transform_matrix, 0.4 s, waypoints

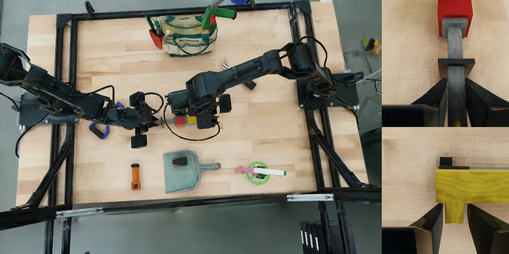R -53 -40 36, 0 -1 -100, -3 100 -1, 23. L -83 128 28, 1 -71 -71, -100 -2 0, 14. Camera -319 11 986, 22 -1 -98, -6 -100 -1
right matrix: -1.000 -0.026 0.001 -0.053 -0.026 1.000 -0.006 -0.040 -0.001 -0.006 -1.000 0.036; gripper: 0.023
left matrix: 0.015 -1.000 0.010 -0.083 -0.707 -0.017 -0.707 0.128 0.707 0.003 -0.708 0.028; gripper: 0.014

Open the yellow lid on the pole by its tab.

right gripper: 0.015
left matrix: 0.009 -1.000 0.006 -0.084 -0.706 -0.011 -0.708 0.128 0.708 0.003 -0.706 0.028; gripper: 0.000
